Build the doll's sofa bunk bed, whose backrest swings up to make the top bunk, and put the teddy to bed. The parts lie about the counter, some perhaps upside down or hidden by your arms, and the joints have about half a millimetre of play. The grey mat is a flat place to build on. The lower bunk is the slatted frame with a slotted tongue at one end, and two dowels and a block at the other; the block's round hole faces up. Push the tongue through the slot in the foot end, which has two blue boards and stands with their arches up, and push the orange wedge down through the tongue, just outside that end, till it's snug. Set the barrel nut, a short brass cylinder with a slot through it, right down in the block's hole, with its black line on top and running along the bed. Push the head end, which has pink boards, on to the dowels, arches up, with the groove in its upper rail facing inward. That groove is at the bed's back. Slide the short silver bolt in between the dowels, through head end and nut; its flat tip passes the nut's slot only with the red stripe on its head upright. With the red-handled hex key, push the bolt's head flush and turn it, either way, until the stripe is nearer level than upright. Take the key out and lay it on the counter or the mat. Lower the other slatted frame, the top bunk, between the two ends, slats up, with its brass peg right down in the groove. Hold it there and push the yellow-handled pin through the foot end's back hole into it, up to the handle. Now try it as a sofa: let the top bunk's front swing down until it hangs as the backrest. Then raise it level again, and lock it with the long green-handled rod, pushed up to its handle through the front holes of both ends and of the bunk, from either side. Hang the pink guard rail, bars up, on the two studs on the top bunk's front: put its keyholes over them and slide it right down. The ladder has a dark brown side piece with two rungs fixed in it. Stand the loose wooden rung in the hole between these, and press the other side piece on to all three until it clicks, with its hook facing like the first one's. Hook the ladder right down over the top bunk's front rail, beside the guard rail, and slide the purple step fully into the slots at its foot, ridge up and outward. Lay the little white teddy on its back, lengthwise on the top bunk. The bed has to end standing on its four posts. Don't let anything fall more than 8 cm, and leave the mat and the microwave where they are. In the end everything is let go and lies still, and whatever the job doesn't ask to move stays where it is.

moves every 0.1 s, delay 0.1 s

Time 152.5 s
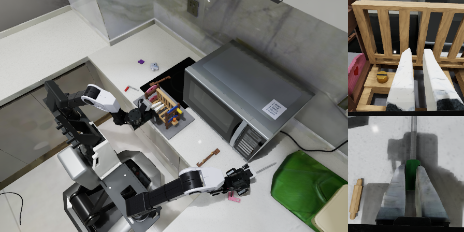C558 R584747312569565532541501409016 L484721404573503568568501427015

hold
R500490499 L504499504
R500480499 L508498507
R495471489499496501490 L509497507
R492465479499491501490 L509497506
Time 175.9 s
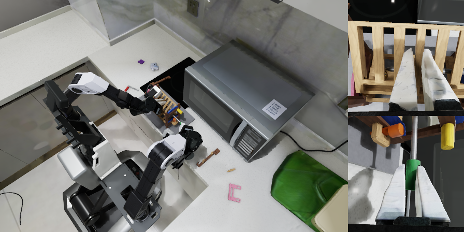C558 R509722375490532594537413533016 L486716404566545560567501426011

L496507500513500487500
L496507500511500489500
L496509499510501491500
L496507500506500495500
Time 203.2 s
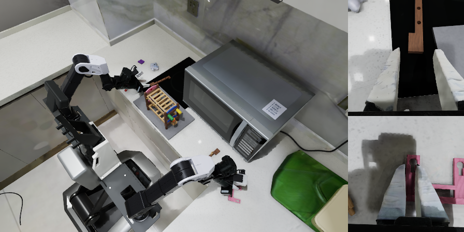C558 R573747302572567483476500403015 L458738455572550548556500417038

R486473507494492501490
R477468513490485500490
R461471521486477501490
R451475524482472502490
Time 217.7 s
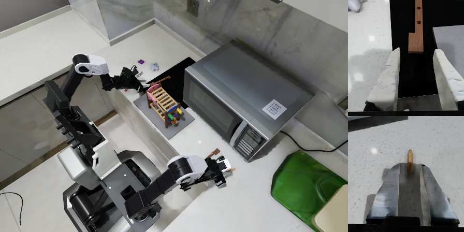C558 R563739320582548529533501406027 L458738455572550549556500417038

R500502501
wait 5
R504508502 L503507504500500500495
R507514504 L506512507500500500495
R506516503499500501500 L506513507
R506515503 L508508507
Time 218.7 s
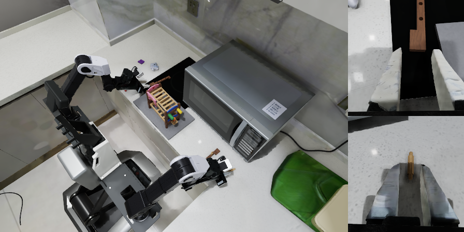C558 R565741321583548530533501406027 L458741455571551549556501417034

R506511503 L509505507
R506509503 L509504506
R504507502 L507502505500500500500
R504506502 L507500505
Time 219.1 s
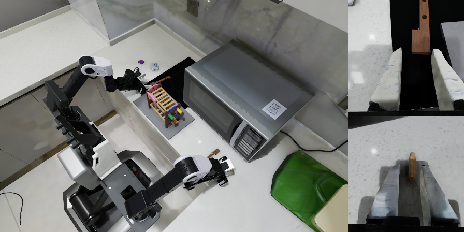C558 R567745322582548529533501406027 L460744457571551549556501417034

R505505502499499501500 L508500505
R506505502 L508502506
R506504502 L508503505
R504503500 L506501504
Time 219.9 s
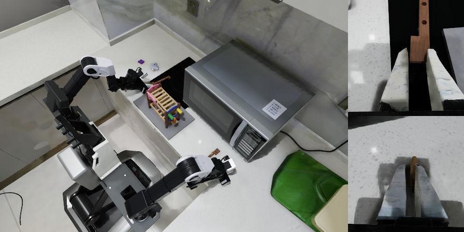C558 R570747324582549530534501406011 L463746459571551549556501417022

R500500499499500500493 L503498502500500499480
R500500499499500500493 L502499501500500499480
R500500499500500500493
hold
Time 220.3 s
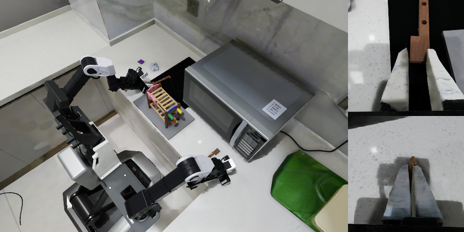C558 R570747323582549530534501406008 L463745459571551549556501417022

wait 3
R500489500 L500489500
R500479501 L500478500
R492468501493496500493 L501464493502503500490
R486460502487492499493 L502456486504506500490
R476456503480488500493 L502447475507509500490
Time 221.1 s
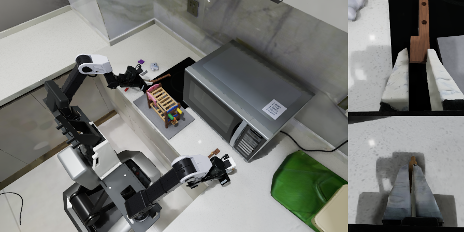C558 R567743322578555528537495407008 L463738458571551548555502416022

R470454504474484500493 L501443466508512501490
R470453506473481501493 L500440459510514502490
R473453507473479501493 L498441457510515503490
R477456508474479501493 L496444452511516502490
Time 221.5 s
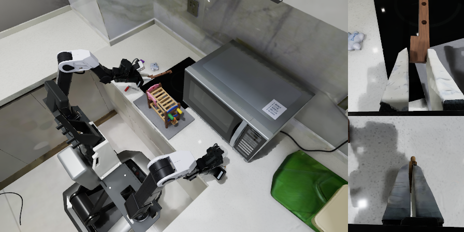C558 R555733322567571521559465427008 L463716446578547542540514410022

R479460509474478502493 L496445450512517501490
R481465510474477503493 L497449445513519501490
R483468511474477503493 L497454441514520501490
R486475512474476504493 L498466435516522500490
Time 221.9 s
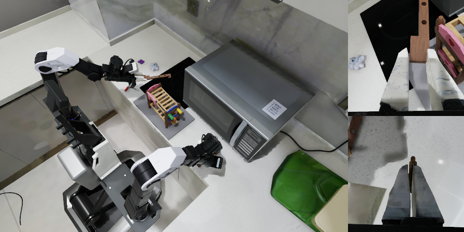C558 R547721323557582509579449467008 L461698428584544530517532407022

R487481513475475505493 L498476431517523499490
R490492514475475507493 L498498429517523500490
R491501514474475508493 L498516429517523501490
R494514517473475508493 L495530439515520501490
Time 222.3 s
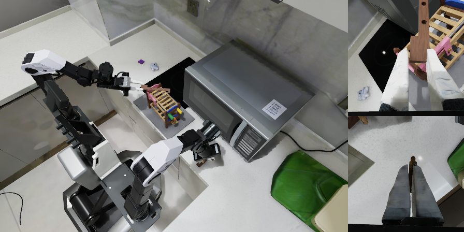C558 R542714327549587497587452515008 L461689402593536513491554416022

R495523518473475509493 L493536448513516501490
R496538519474475510493 L492533463509511501490
R497549519475475510493 L493527471507509502490
R497552516478479510493 L494516486504505502490
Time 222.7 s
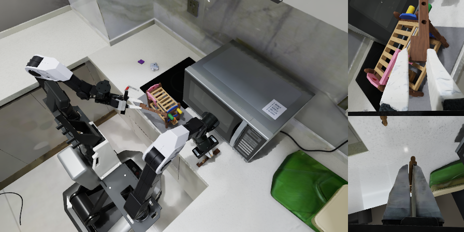C558 R541722333543589482577474558008 L460698384594533499476566429022

R497549514481482509493 L496509495
R498537509487488506493 L496506500
R497528505492494503493 L497505500
R498516503496497501493 L497506500
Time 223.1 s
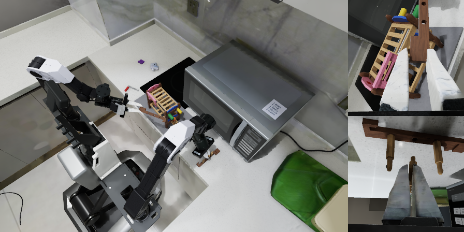C558 R541737337538588471565497576008 L459700382594533497474568431022

R499509503498498501493 L497505501
R499504501 L497504500
R499502501 L498502500
hold
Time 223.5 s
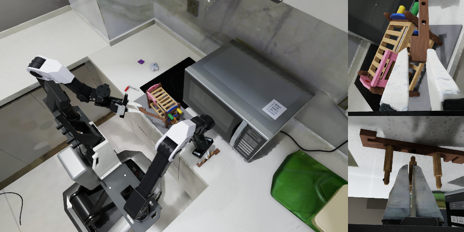C558 R541740337538587470563499577008 L459701382594534497473568431022

hold
hold
R499501502499500499493
R500501503498502499493
R500503502
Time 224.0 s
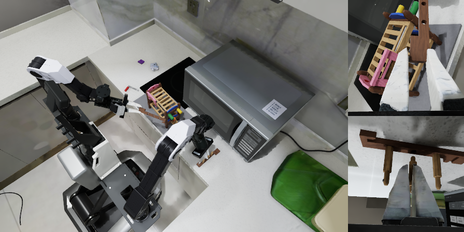C558 R540740338539587469564499577008 L459701382594535497473568431022

R500506501
R500506499
R500505499
R499507499
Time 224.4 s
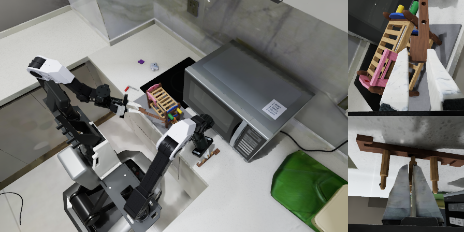C558 R541741338539587468564499577008 L459701382594535497473568431022

R499508499
R499509498
R500500500500500500493
hold
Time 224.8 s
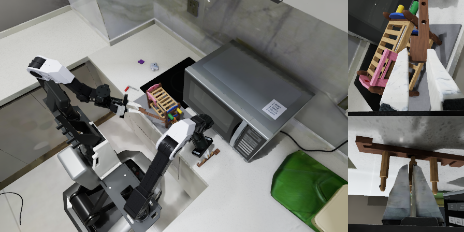C558 R541742338540586468564499577008 L459701382594535497473568431022

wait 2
R500501498
R500500497
R500501496
R500502496
R500504496
R500506496
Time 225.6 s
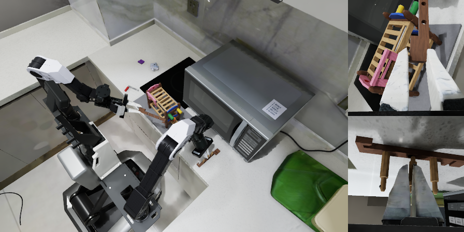C558 R541742338540586469564498577008 L459701382594535497473568431022

R500508496
R500500500500500500493
hold
hold
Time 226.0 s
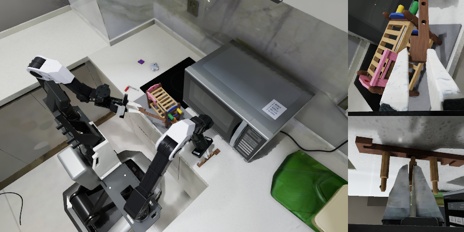C558 R541742338541586469564498577008 L459701382594535497473568431022

hold
R500499499
R500496499
R499497498
R500498498
R501498498
R501498498
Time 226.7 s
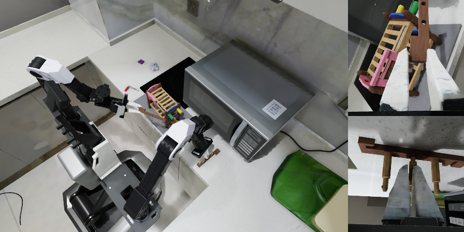C558 R540742338540586468564499577008 L459701382594535497473568431022

R501497499
R501497499
R501497499
R501497500
R501497500
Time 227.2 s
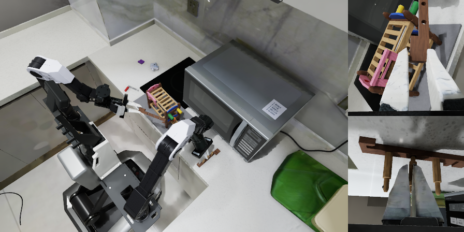C558 R541742338540586469564499577008 L459701382594535497473568431022

hold
hold
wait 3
R500503500
R499505499
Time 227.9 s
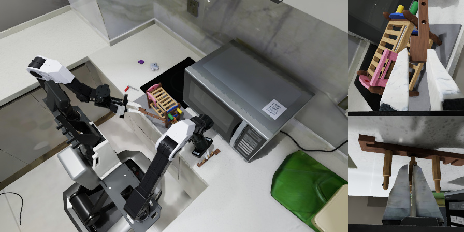C558 R541741338540586469564498577008 L459701382594535497473568431022

R499506499
R499506498
R500507499
R499508499
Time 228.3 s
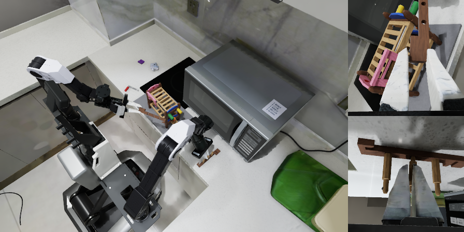C558 R541742338541586470564497577008 L459701382594535497473568431022

R499507499
R499506499
R499504499
R499504499
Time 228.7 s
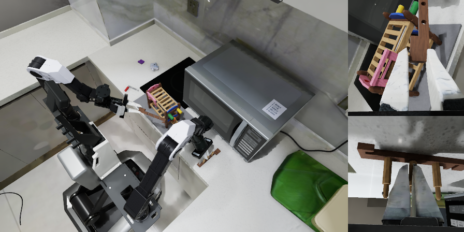C558 R541743338541586469564497577008 L459701382594535497473568431022

R499503499
R499503499
R499503499
R499503499
R499502499
R500501500
R500499501
R501499501500500500514
R500499501500500500511
R500499501500500500508
R501497501
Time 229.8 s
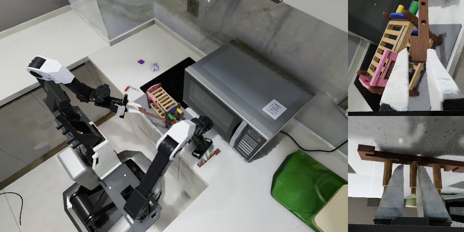C558 R541744338540586469564498577018 L459701382594535497473568431022

R501497502
R501497502
R501497501
R501497501
R497490504
R493483507501500499500
R489473511503499500500
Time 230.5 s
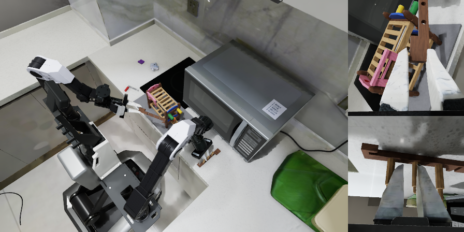C558 R540742338539586468564499577018 L459701382594535497473568431022

R486467512505498502500
R481469512511495509500
R478473512517493515500
R474473511522491518510
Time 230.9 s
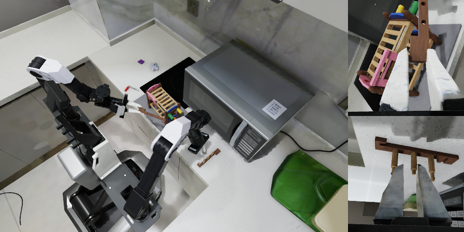C558 R533734343532592478560498580018 L459701382594535497473568431022

R472472509525490520510
R470472509527488519506
R471472509528488517500
R470473509529488514500 L499497496500500499490
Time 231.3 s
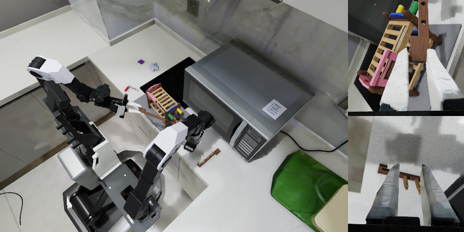C558 R521726349503599516548485586027 L459701382594535497473568431022

R471474509530487513500 L498492493
R470475509531487511500 L506508490
R471476508531487509500 L515524490
R473479506527488507500 L530535488
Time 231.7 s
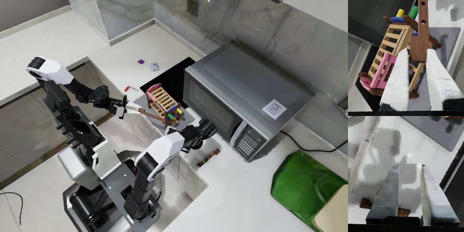C558 R508717355479582554536455582027 L460701380595532497475568432022

R477482505524490506500 L539537488
R483487504519493504500 L544524488
R486492502513495503500 L544512488500500498490
R492496500507497501500 L534504491
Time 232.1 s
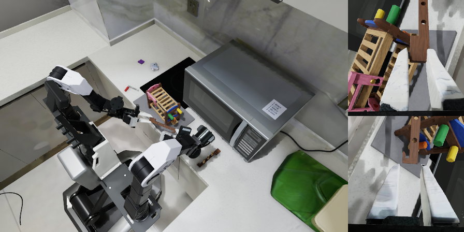C558 R500710358465560572531434569027 L472714375593536498472568432022

R497499499 L526501493
L516500496
L511498497
L506498498
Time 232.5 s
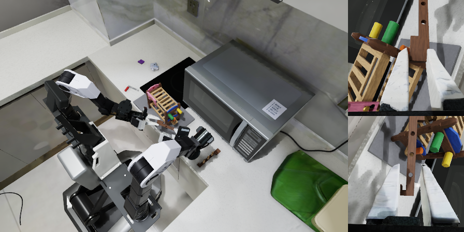C558 R499710358464557574530432567027 L480716373594534497473568432022

L504498499
L504498499
L504498499
L503498500
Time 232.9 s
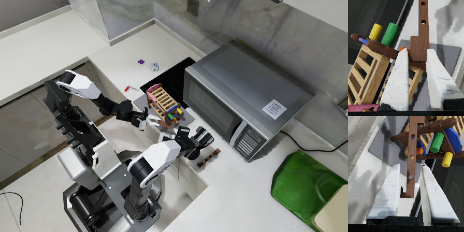C558 R498710358464556574529431567027 L481715373594534497473568432022

hold
hold
hold
R498505506
R496509512
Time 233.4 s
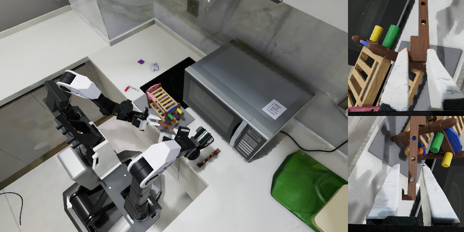C558 R499710358464556574529431566027 L481715373594534497474568432022

R494510512499499499500
R494511510
R494510509
R495509508
